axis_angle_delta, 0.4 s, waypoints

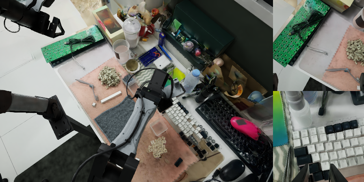R 473 -11 83, 54 -10 -84, -13 -99 3, 25. L 200 417 308, 38 26 -89, 55 -84 -1, 98. Camera 225 -132 785, 20 31 -93, 84 -55 0

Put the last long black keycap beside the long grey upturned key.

right position: -4.2 -10.5 2.2; rotation: 0.07 0.11 -0.99 30.0; gripper: 2.6
left position: 0.0 0.0 0.0
